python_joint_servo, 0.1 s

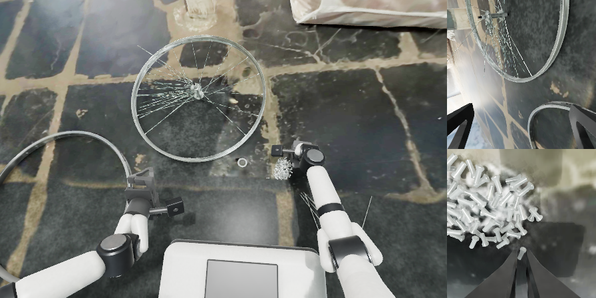R joints -19 8 -15 -57 -67 14 -69, 516 -203 20, 1 1 -100, 99 -11 1, 8. L joints -43 89 -87 -139 -11 44 14, 350 264 283, 78 4 -62, -62 0 -78, 89. Camera 220 6 941, 34 8 -94, 6 -100 -7
right.servo_j([-0.326, 0.142, -0.260, -0.998, -1.162, 0.239, -1.196])
right.gripper.move(0.008)
left.servo_j([-0.758, 1.562, -1.511, -2.423, -0.196, 0.763, 0.250])
left.gripper.move(0.089)

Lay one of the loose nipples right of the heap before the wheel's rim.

right.servo_j([-0.265, 0.250, -0.321, -1.191, -1.102, 0.311, -1.270])
right.gripper.move(0.005)
